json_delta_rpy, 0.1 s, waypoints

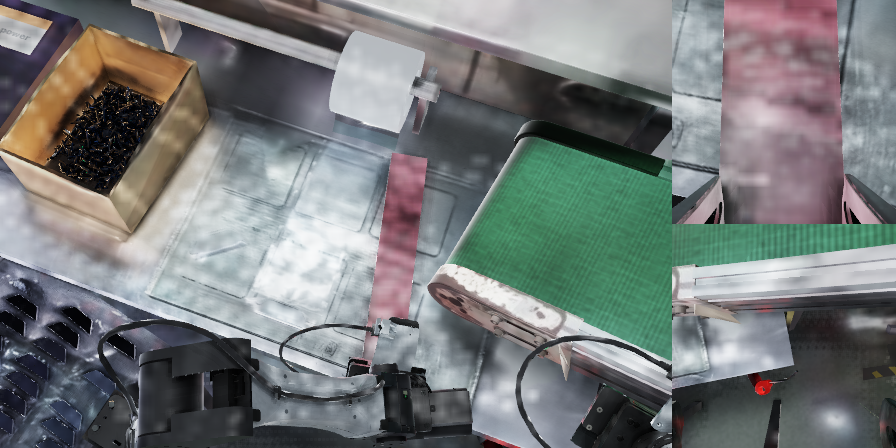R 276 -275 316, 49 0 -87, 0 -100 0, 98. L 251 11 36, 45 24 -86, 37 -93 -7, 59. Camera 15 -51 1154, 33 19 -92, 50 -86 0

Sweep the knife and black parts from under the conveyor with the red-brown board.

{"left": {"position": {"x": 27.5, "y": -24.2, "z": 17.5}, "rotation": {"roll": -1.6, "pitch": -3.9, "yaw": -10.5}, "grip": 0.18}}
